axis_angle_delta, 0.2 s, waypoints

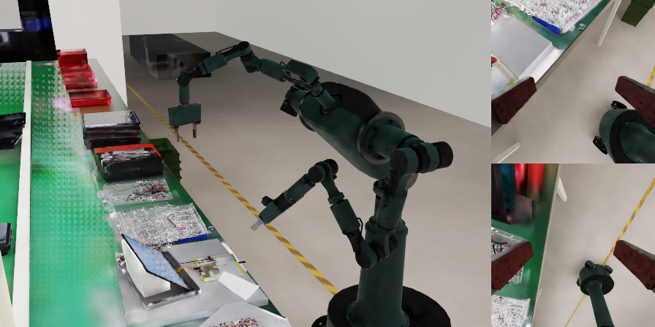R 610 -770 160, 0 -1 -100, -95 -31 0, 86. L 586 40 99, 38 -55 -74, -82 -57 0, 86. Base. Camera 1227 1472 875, -35 -87 -34, -93 38 0

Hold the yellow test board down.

right position: 0.0 0.0 0.0; rotation: -0.60 -0.39 0.70 0.1
left position: 0.0 0.0 0.0
base: 0.8 0.6 0.2
